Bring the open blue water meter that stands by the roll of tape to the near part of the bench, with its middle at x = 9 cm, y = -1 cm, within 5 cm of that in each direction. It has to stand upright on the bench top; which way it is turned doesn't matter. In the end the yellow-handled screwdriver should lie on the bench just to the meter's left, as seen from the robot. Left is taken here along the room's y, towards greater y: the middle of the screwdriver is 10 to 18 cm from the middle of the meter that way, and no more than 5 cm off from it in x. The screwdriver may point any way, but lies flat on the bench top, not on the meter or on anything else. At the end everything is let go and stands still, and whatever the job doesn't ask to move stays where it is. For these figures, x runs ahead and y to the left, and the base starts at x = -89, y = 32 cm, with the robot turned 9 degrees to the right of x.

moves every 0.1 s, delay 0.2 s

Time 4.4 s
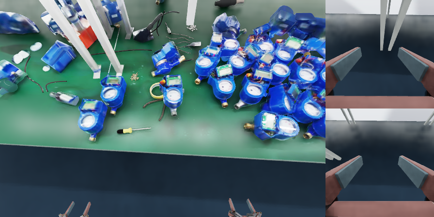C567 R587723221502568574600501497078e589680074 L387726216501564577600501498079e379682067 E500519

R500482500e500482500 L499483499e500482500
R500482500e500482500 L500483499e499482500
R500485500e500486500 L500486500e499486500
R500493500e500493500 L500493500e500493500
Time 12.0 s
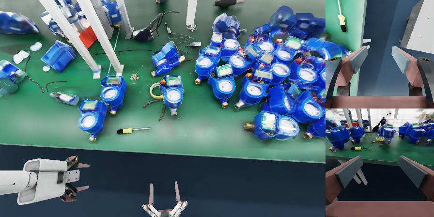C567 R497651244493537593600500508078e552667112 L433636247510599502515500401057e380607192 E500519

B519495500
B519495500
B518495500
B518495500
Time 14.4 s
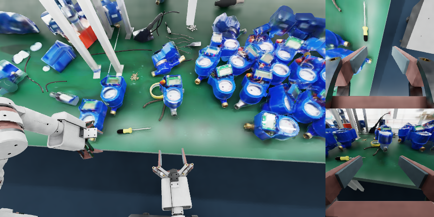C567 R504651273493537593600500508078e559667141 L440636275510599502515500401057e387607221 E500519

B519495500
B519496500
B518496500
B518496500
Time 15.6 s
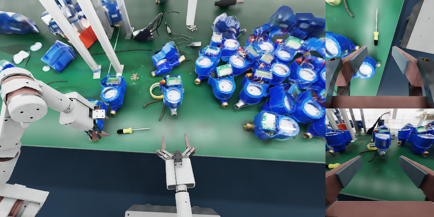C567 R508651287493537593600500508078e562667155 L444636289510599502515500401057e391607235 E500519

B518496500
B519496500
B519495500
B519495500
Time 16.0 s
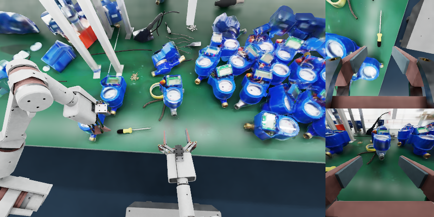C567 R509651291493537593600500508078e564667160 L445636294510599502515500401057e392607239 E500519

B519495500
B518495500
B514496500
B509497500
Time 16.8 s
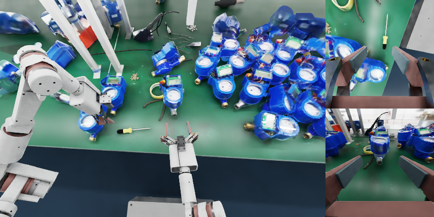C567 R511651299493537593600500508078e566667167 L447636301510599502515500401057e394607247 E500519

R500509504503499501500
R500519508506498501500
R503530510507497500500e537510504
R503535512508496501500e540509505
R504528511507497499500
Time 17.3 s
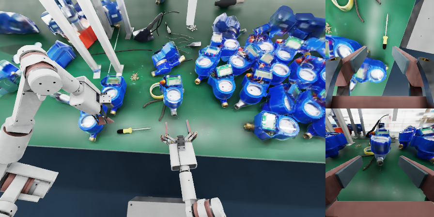C567 R510655301490530595599502510078e571669166 L447636301510599502515500401057e394607247 E500519

R503522507504498499500
R501511504
R501503501
hold
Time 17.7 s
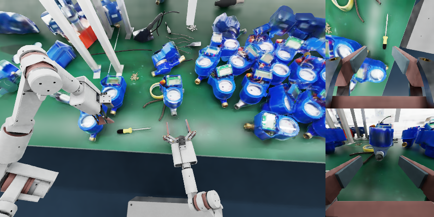C567 R511665305486521597599500514078e581671166 L447636301510599502515500401057e394607247 E500519

hold
R499501510
R498502520
R497503527
R496503530
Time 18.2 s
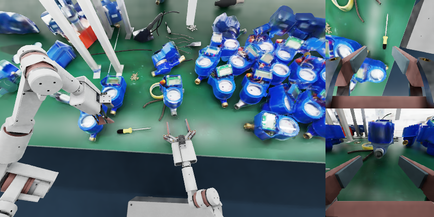C567 R511668308486522597599500514078e582671168 L447636301510599502515500401057e394607247 E500519

R497503528
R496500525e500491527
R496500522e502491526
R497498520
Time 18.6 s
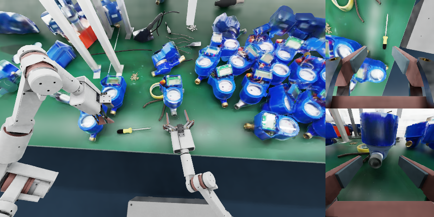C567 R510669320486522597599500514078e580668178 L447636301510599502515500401057e394607247 E500519

R497498519
R496499519
R497499517
R498499515
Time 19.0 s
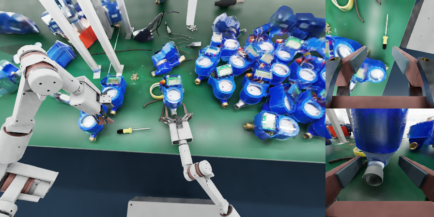C567 R509669329486522597599500514078e580665186 L447636301510599502515500401057e394607247 E500519

R498499509e502494512
R499499502e504497507
hold
hold
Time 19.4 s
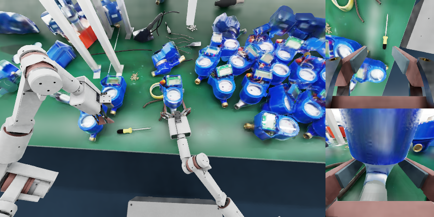C567 R508669333486522597599500514078e579662191 L447636301510599502515500401057e394607247 E500519

hold
hold
R501499500499500500460
R500499500499500500460
R500499500500500500460
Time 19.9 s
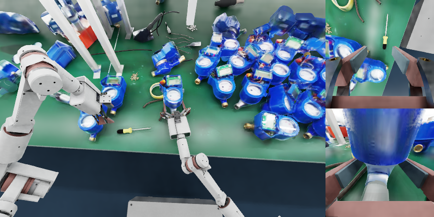C567 R507669333486522596599500515073e579662192 L447636301510599502515500401057e394607247 E500519

R500500500500500500460
R500500500500500500460
hold
R500490500
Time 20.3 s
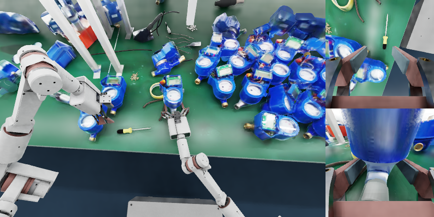C567 R508670333486523596599500514068e579662192 L447636301510599502515500401057e394607247 E500519

R500482500
R500478501
R499476501
R499485501
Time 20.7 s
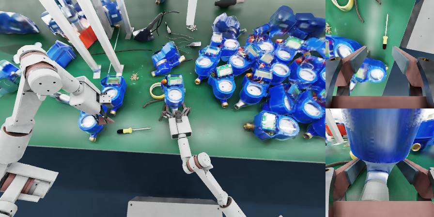C567 R509668333487525596599500514068e580662193 L447636301510599502515500401057e394607247 E500519

R499494501e505498505
R499497500e504498505
R500496500
R499496500
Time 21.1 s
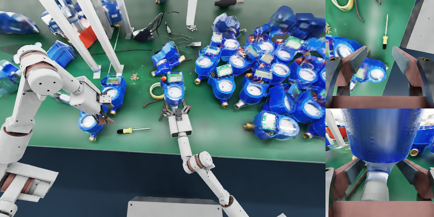C567 R509664333487524596599500514068e581661195 L447636301510599502515500401057e394607247 E500519

R499497501
R499498500
hold
hold
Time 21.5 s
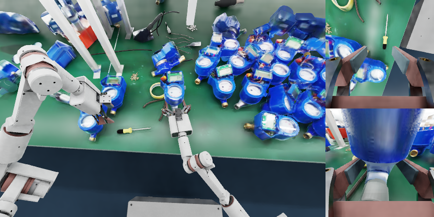C567 R509663333487524596599500514068e582661194 L447636301510599502515500401057e394607247 E500519

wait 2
R506499492
R512499484
R519501476
R525501470
R528501466
R529501464
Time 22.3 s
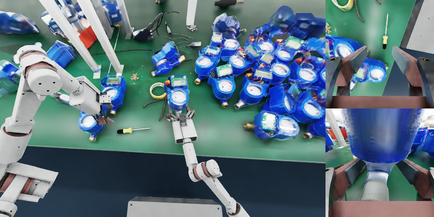C567 R514662325486524596599500514068e587665189 L447636301510599502515500401057e394607247 E500519

R529502464
R529502463
R527502466
R525503469
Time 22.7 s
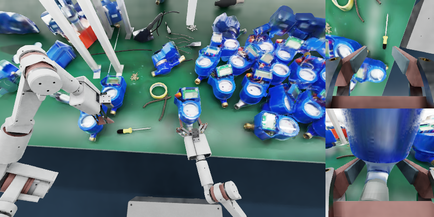C567 R526662309486524596599500514068e598670176 L447636301510599502515500401057e394607247 E500519

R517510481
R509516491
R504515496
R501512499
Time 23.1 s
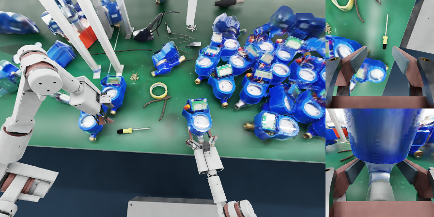C567 R534664299486523596599500514067e607673165 L447636301510599502515500401057e394607247 E500519

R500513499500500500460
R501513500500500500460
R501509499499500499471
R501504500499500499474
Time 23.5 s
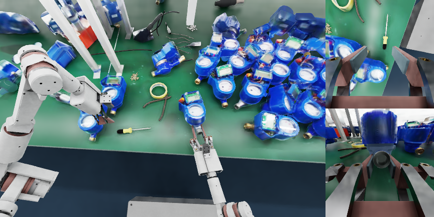C567 R534667298486521597599501515028e608673162 L447636301510599502515500401057e394607247 E500519

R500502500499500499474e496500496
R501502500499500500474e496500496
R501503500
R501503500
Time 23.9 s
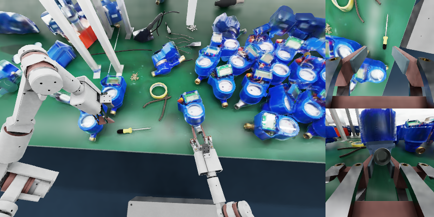C567 R534668298485522597599500515027e607673161 L447636301510599502515500401057e394607247 E500519

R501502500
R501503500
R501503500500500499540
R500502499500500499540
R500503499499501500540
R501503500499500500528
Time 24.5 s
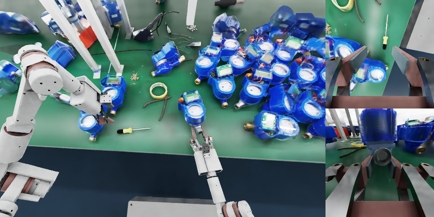C567 R534668298485521597599501515040e607673161 L447636301510599502515500401057e394607247 E500519

R500501500500500500513
R501500500500501499506
hold
hold
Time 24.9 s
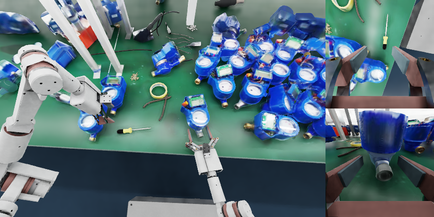C567 R534668298486522597599500514076e607673161 L447636301510599502515500401057e394607247 E500519

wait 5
R499500507500502500500
R499501513500504500500
R498500515500504501500
R498500517500504501500
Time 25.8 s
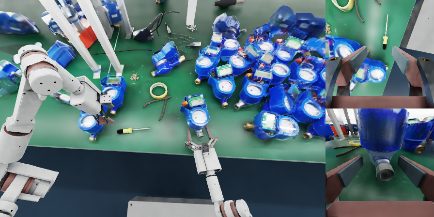C567 R534669300488522597599499512076e604673162 L447636301510599502515500401057e394607247 E500519

R498500515500504500500
R499499513500504500500
R499499507
R499499502
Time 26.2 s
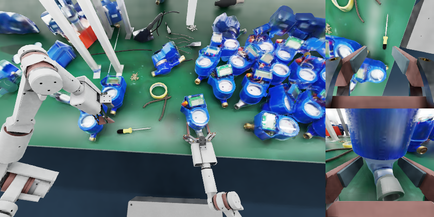C567 R534669306494522597600500506076e598673165 L447636301510599502515500401057e394607247 E500519

hold
hold
hold
R500500500500500500460
R500500500500500500460
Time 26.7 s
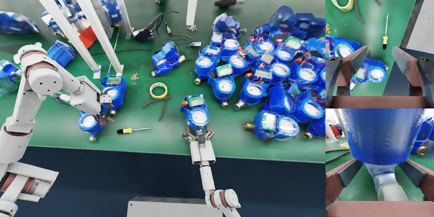C567 R534669308495522597600500505076e596673166 L447636301510599502515500401057e394607247 E500519

R500500500500500500460
R500500500500500500460
R500500500500500500460
R500495500
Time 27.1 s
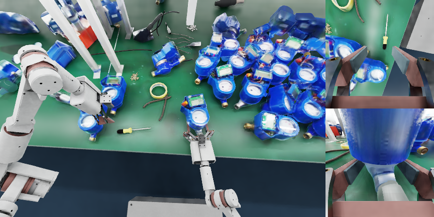C567 R534669308496522597600500504069e596673166 L447636301510599502515500401057e394607247 E500519

R500490500
R500488500
R500488500
R499491500
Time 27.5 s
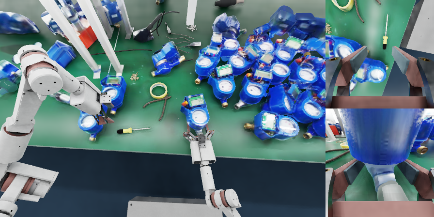C567 R534669307496524597600500504069e596673167 L447636301510599502515500401057e394607247 E500519

R499494501
R500497501
R500497500
R499497500
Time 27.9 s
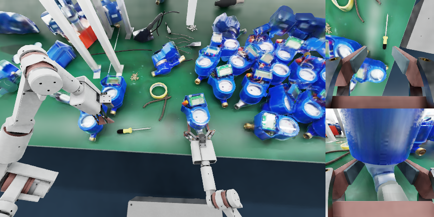C567 R534668307496524597600500504069e595672168 L447636301510599502515500401057e394607247 E500519

R499497500
R500497500
R500498500
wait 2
R501499492
R503500483
R503502479
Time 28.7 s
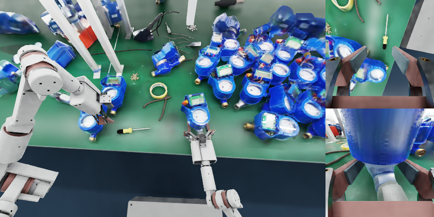C567 R534667307496524597600500504069e596673167 L447636301510599502515500401057e394607247 E500519

R503502478
R502506486
R501510494
R501509497
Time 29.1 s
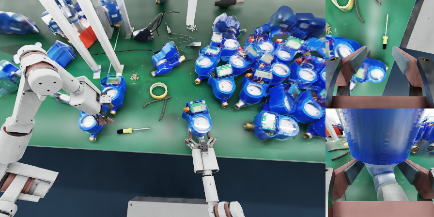C567 R535667299496523597600500504069e597674160 L447636301510599502515500401057e394607247 E500519

R500507499
R500505500
R500503500
hold
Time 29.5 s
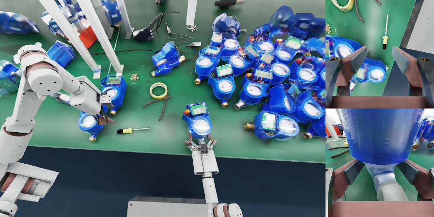C567 R535669298496523597600500504069e598674158 L447636301510599502515500401057e394607247 E500519

hold
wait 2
R500500500500500500514
R500500500500500500510
R500500500500500500509
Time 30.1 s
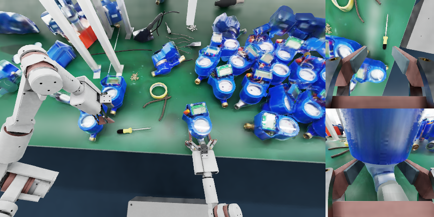C567 R535669298496522597600500504069e598674158 L447636301510599502515500401057e394607247 E500519

hold
hold
hold
hold
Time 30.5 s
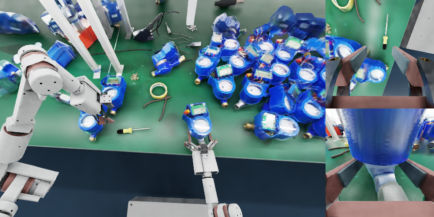C567 R535669298496522597600500504076e598674157 L447636301510599502515500401057e394607247 E500519

R501499491
R502499481
R502500475
R502500472
R502497467
R503495463
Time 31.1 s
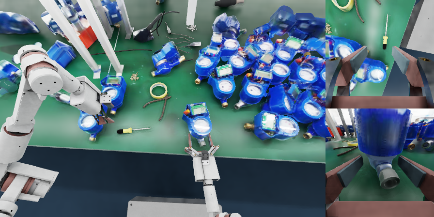C567 R535668290496522598600500504076e599674151 L447636301510599502515500401057e394607247 E500519

R503493462
R503491462
R502492470e498496470
R501495478e496496475
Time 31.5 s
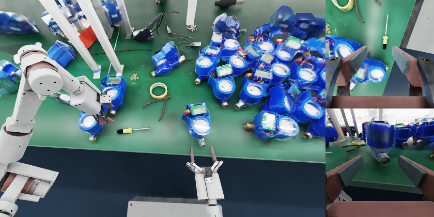C567 R536666275496522598600500504076e601674139 L447636301510599502515500401057e394607247 E500519

R501498489
R500499498
hold
hold
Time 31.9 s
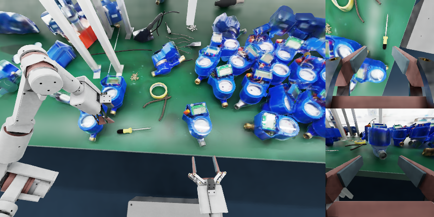C567 R537664267496522597600500504076e601673130 L447636301510599502515500401057e394608247 E500519

L501510498
L502521495500502500500
L503535491500503500493
L504545489500503500493
L504547488499503500492
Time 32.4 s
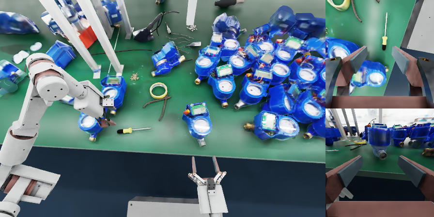C567 R537664267496522597600500504076e601673130 L448642300511599502513500401056e393612245 E500519

L503544489
L502533491499502501500
L501522493
L501510497
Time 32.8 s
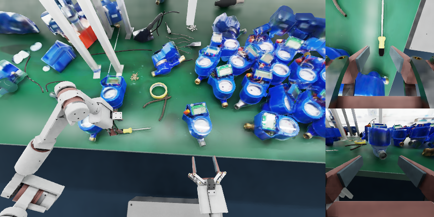C567 R537664267496522597600500504076e601673130 L450661296510599501509500400047e391623239 E500519

hold
hold
hold
L500506500
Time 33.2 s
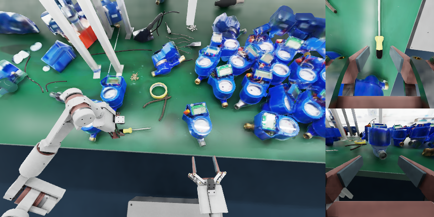C567 R537664267496522597600500504076e601673130 L450665295510599501509500400047e390626237 E500519

L500512500
L499514500
L499514500
L499513500
L499512500
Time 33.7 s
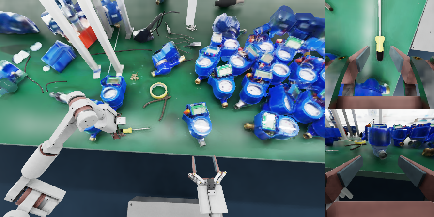C567 R537664267496522597600500504076e601673130 L450670295510599501508500400047e390627236 E500519

L500507500500500499460
L500502499500500499460
L500500499500500500466
L500499500500500500481
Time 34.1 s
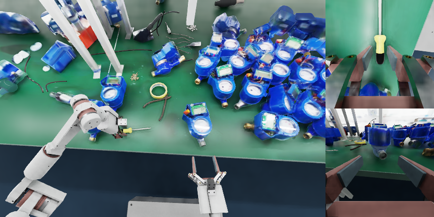C567 R537664267496522597600500504076e601673130 L450674295511599501508500400027e389629235 E500519

L500499500500500500481
L500499500500500500481
L500491500
L500481500
L500478501
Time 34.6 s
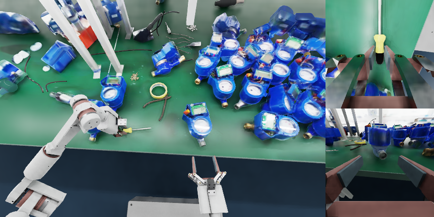C567 R537664267496522597600500504076e601673130 L450674295511599501508500400020e389629235 E500519

L500479501
L501488501
L501497501
hold
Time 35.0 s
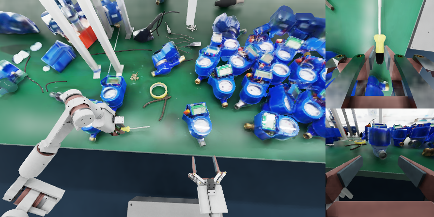C567 R537664267496522597600500504076e601673130 L449666295510599501508500400020e390626237 E500519

hold
L510499500500502500490
L520499500500505500490
L531498500500508500490
L540498500501510500490
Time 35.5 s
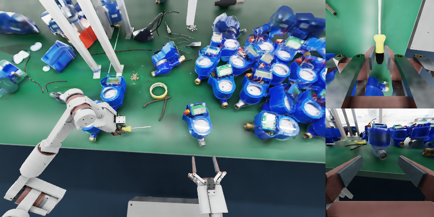C567 R537664267496522597600500504076e601673130 L452666295511599500506500400020e392626238 E500519

L546498500501511500490
L548499500500512501490
L548498500500512501490
L547498500500512500490
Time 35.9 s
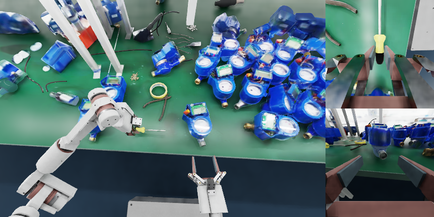C567 R537664267496522597600500504076e601673130 L469666294510599499491500400020e403623241 E500519

L536505500500509500490
L526512499500506500490
L513514499500503500490
L503514500
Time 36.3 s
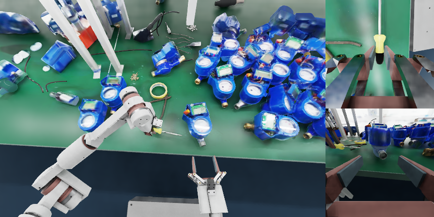C567 R537664267496522597600500504076e601673130 L487667294510599498476501403020e416619244 E500519

L500513500
L500512499
L499507499
hold
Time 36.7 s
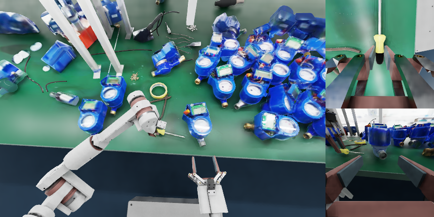C567 R537664267496522597600500504076e601673130 L489673294510600498474501403020e418620243 E500519

hold
hold
L500499500500500500524
L500499500500500500524
L500500500500500500520
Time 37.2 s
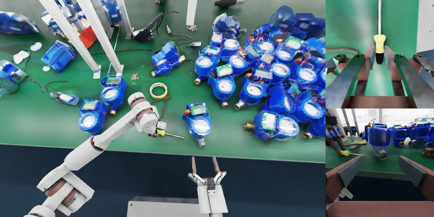C567 R537664267496522597600500504076e601673130 L489674294510599498474501403021e418621243 E500519

hold
hold
hold
hold
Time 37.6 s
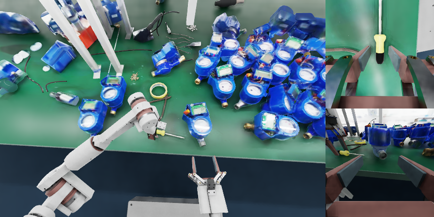C567 R537664267496522597600500504076e601673130 L489674294510600498474501403042e418621243 E500519

L500488500
L500477500
L499465500
L497457498
L494457494
L491459491
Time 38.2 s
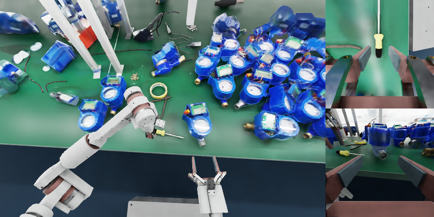C567 R537664267496522597600500504076e601673130 L488664293509600497474500403042e418617245 E500519

L492469493
L495479496
L498490498
L500497500
